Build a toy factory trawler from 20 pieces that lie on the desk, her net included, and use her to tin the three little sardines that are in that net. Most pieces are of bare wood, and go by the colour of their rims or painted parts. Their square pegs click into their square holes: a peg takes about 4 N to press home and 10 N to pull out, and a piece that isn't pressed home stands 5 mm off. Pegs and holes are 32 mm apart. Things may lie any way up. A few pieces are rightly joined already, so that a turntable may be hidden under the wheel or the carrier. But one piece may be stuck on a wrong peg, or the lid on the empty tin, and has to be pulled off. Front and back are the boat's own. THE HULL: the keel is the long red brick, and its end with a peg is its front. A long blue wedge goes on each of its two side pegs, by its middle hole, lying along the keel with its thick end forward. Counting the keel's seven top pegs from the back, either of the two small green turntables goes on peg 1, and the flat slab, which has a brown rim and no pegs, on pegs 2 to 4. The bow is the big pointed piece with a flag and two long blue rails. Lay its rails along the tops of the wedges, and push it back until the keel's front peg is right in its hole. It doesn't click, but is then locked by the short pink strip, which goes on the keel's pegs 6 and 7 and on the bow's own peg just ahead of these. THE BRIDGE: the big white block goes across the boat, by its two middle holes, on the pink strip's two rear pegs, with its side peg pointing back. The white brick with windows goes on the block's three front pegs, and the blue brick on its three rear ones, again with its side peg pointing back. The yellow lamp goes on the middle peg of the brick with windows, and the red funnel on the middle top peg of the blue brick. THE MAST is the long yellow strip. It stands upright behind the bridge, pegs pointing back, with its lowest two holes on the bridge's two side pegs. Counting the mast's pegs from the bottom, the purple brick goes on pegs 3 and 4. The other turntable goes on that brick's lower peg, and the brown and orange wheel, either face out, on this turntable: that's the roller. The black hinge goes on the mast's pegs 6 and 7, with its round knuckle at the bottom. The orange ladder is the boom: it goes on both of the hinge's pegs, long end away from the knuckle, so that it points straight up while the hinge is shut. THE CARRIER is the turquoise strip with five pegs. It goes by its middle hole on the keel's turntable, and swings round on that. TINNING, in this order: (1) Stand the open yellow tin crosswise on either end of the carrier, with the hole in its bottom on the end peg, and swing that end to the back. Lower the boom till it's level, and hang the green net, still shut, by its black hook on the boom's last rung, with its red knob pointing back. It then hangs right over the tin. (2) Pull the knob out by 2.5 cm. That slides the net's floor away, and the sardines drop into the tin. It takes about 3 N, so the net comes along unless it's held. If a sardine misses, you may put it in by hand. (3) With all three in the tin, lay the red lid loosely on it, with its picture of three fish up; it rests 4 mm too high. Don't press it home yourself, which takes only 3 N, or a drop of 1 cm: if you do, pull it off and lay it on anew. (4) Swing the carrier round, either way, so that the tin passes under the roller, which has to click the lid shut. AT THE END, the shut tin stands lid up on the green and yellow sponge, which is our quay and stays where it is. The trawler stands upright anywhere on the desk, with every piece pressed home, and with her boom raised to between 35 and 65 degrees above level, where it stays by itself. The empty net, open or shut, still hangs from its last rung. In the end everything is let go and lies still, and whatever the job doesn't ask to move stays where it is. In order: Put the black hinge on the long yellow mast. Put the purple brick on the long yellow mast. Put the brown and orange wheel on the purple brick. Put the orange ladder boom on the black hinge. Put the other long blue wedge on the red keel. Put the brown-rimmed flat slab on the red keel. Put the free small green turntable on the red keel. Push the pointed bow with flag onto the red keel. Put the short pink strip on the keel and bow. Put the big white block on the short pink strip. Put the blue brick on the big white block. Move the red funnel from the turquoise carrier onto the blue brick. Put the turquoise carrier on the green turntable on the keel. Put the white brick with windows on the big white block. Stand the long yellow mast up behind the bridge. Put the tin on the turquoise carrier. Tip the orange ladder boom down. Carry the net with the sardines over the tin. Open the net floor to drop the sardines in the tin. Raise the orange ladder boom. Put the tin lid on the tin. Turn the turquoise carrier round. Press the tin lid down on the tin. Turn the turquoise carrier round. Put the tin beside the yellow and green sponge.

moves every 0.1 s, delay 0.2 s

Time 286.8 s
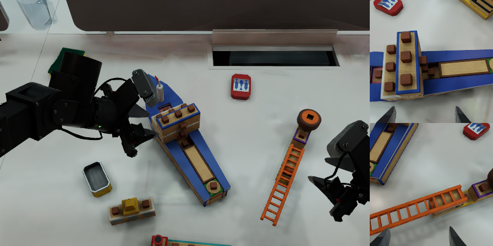C556 R559641319448566554571498571052 L482641345567568529537503407051

R472513480499486499500 L488511460498512501500
R482508487500491499500 L492508472498508500500
R482508488500491499500 L493510472498508500500
R477510485500489499500 L492512467498510500500
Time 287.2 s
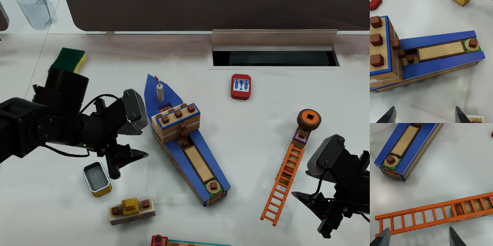C556 R552644315442567547562498579052 L479643335569569522528503404051

R473513482499487499500 L491514460498512501500
R483508489500492499500 L495510472498508500500
R483509490500492499500 L496511472498508500500
R478511487501489498500 L495514468498510500500
